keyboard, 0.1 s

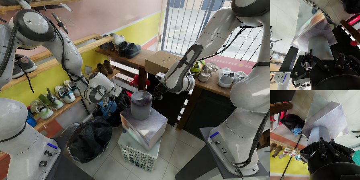R 127 657 597, -43 90 2, 13 8 -99, 0. L -67 681 573, 54 83 8, -13 -1 99, 88. Camera 624, -2 69 73, 100 2 0

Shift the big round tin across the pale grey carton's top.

-
